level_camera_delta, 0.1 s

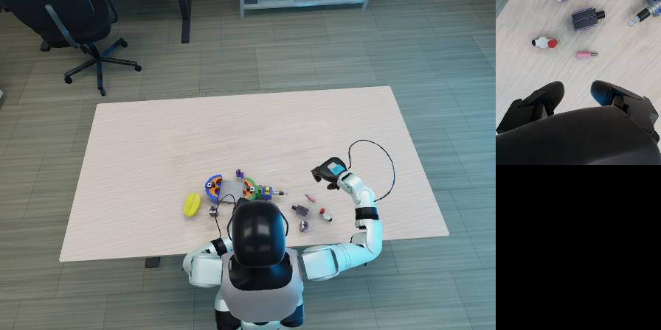R 252 931 424, -1 100 0, -75 0 66, 30, tips -11 63 126, -11 100 124, -47 42 56. L -31 1094 358, -14 98 10, 59 0 80, 11, tips 9 71 124, 9 89 127, 46 40 54. Camera 1105, -2 88 47, 100 2 0

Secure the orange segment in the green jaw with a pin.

R500500500500500500505t500501500i500499500m500500500 L494480498500503500489i500500500
